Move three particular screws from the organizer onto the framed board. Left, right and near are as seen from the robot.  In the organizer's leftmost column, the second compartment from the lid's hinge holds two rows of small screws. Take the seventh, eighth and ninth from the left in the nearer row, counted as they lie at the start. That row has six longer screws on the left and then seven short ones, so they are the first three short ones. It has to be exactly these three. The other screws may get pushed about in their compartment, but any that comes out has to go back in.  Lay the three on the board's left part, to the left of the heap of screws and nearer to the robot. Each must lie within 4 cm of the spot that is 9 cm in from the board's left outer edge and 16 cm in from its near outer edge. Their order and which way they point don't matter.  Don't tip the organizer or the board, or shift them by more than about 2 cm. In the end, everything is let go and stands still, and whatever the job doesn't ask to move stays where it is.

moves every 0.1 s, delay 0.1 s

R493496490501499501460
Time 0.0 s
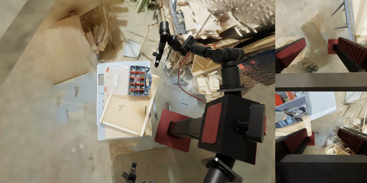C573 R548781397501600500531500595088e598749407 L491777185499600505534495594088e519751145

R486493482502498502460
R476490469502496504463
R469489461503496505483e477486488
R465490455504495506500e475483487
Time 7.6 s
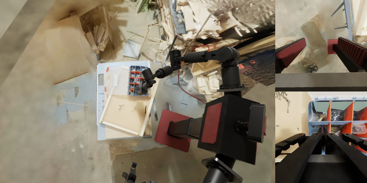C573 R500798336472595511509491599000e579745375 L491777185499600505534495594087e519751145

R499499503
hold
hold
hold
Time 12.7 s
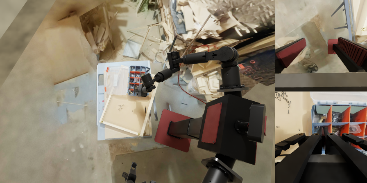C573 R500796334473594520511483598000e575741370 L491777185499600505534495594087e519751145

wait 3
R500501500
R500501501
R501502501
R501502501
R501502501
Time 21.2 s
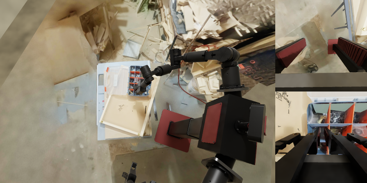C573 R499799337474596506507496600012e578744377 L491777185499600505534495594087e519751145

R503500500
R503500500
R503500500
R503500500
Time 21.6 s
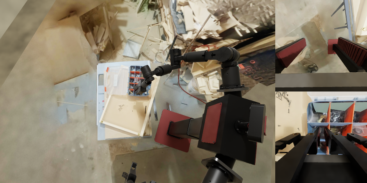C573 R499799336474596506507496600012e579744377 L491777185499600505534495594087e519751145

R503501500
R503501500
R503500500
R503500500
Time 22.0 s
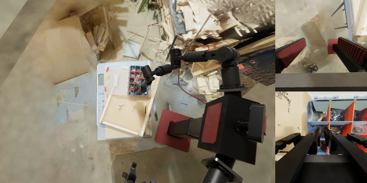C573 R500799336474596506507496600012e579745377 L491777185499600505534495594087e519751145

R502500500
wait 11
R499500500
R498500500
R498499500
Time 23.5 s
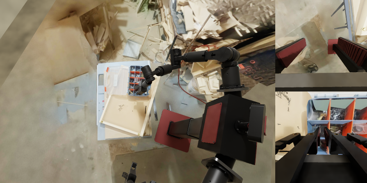C573 R501799336475597506507496600012e579745377 L491777185499600505534495594087e519751145

R498499500
hold
hold
hold
R500500500
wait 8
R500501500
R500501500500500500494
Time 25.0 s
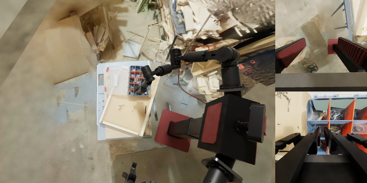C573 R501799336475597506507495600012e579745377 L491777185499600505534495594087e519751145

R500500500500500500494
hold
R500501499500500500505
R500501500500500500505
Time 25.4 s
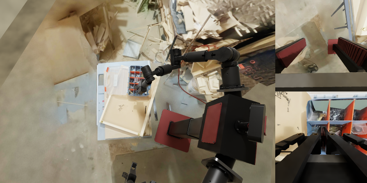C573 R500799337474596507507495600001e579745377 L491777185499600505534495594087e519751145

R500500500500500500505
R500500500500500500505
R500500500500500500505
R500500500500500500505
R500500500500500500505
R499498500500500500505
R499496500500500500505
R499495499500500500505
R499496498500500500505
R499497499500500500512
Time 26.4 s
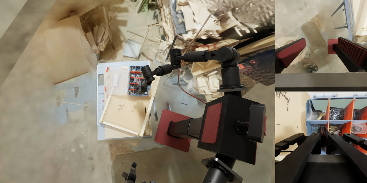C573 R501799337475597507508495600001e579744377 L491777185499600505534495594087e519751145

R500499499500500500512
R500499499500500500509
hold
hold
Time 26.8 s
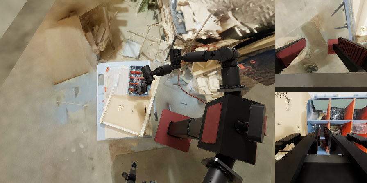C573 R501798336475597507507495600011e579744377 L491777185499600505534495594087e519751145

hold
R500501501
R501502501
R501502501
R501502501
hold
R500501501
R500502501
R500502501
R500502500
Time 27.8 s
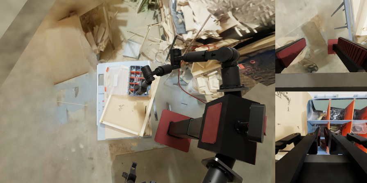C573 R501798336475597507507495600011e579744377 L491777185499600505534495594087e519751145

R500502500
R500502501
hold
hold
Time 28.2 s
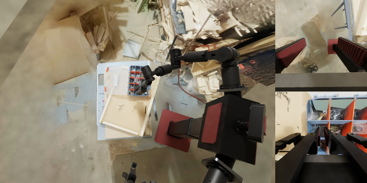C573 R501799336475597506507495600011e579745377 L491777185499600505534495594087e519751145

hold
hold
R500500500
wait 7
R500500500500500500495
R500500500500500500495
hold
hold
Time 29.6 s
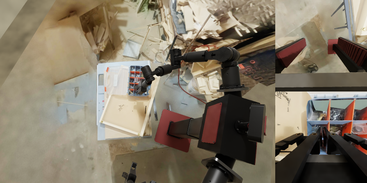C573 R500799337474596507507495600004e579745377 L491777185499600505534495594087e519751145

hold
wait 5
R498498500
R496495499
R496493499
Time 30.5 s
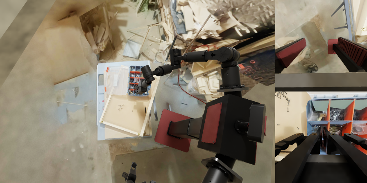C573 R500799337475597507508495600003e579744377 L491777185499600505534495594087e519751145

R498493498
R500496499500500500510
R500498500500500500510
R500499500500500500508
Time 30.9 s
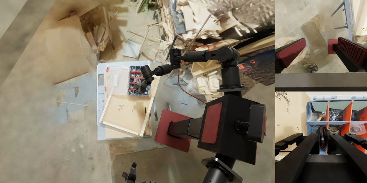C573 R500798337476597507508495600008e578744377 L491777185499600505534495594087e519751145

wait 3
R501501500
R501502500
R501502501
R501502501
R501502500
R502502500
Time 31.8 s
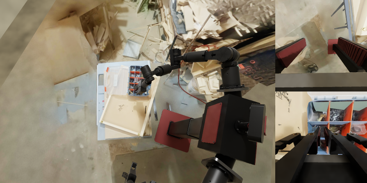C573 R500797336475597507507495600011e578744377 L491777185499600505534495594087e519751145

hold
R500502500
R500503500
hold
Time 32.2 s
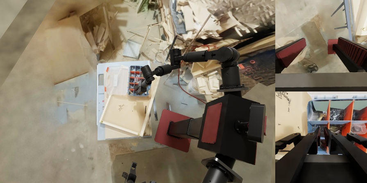C573 R501798336475597507507495600011e579744377 L491777185499600505534495594087e519751145

R500502500
R500502500
hold
R500502500
R500502500
R500503500
R500503500
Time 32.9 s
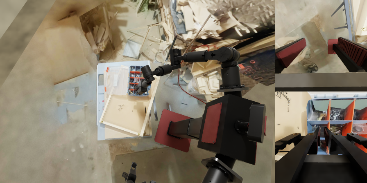C573 R500799336475597507507495600011e579745377 L491777185499600505534495594087e519751145

R500502500
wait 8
R501501501
R501501501500500500496
hold
hold
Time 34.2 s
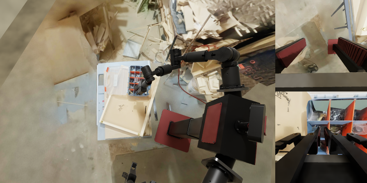C573 R500799336474596506507495600008e579745377 L491777185499600505534495594087e519751145

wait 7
R500499500
R500498500
R499496499
R497494498
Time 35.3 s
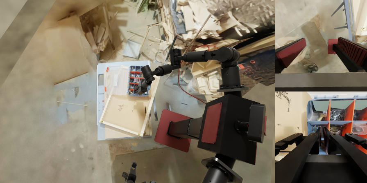C573 R500799336475597507507495600006e579744377 L491777185499600505534495594087e519751145

R497493498
R498494499
R498492498
R498491498
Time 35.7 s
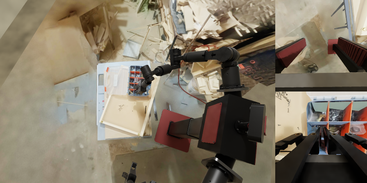C573 R500797337475597507508495600006e578743377 L491777185499600505534495594087e519751145

R499494498
R500498499
hold
hold
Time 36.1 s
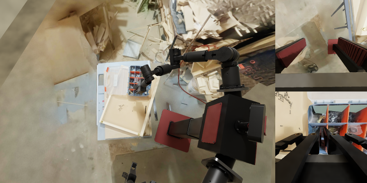C573 R500795337475597507508494600006e577742376 L491777185499600505534495594087e519751145

R500496499
R499491499
R498486498500498501500
R498482497
R496476492499498501500
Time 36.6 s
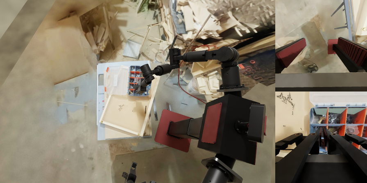C573 R500792336475597507507494600006e576741376 L491777185499600505534495594087e519751145

R494471488499497501500
R490482472499496501500
R486495458499496501500
R486506451498496501500
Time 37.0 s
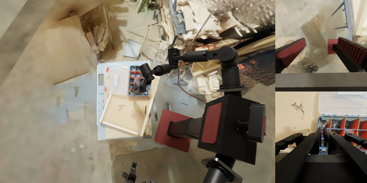C573 R496783328474596505503496600006e571736371 L491777185499600505534495594087e519751145

R486510452498496501500
R486514453499495501500
R486515453499495501500
R486516454499496501500
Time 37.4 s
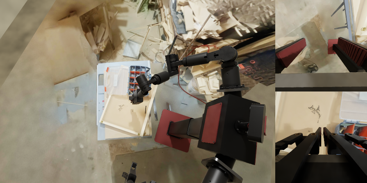C573 R490788309472596501496498600006e569733358 L491777185499600505534495594087e519751145

R486517454499496501500
R487518454499495501500
R488520454499495501500
R489519461499496501500
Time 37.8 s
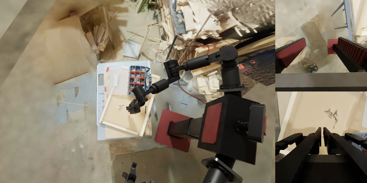C573 R484795291471596498490500600006e569729345 L491777185499600505534495594087e519751145

R491517467499497500500
R493514476
R495511481
R497509487
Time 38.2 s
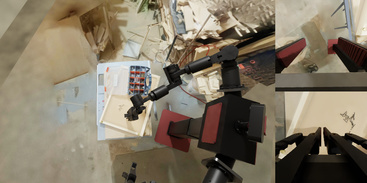C573 R480802279470595496487500599006e569723334 L491777185499600505534495594087e519751145

R498507490e498489494
R498506494e498490498
R498504496
R499502498
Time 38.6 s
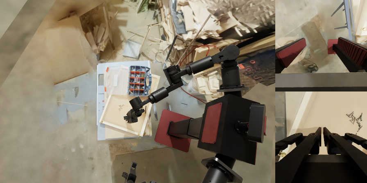C573 R479805276470595496487500599006e569718331 L491777185499600505534495594087e519751145

hold
hold
hold
hold
R501493501500500500540
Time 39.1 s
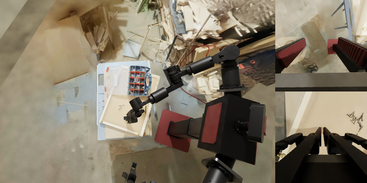C573 R479805276470595496487500599006e569718330 L491777185499600505534495594087e519751145

R501487502500500500540
R504479505500500501540
R508475510500500501535
R514475518500500500522
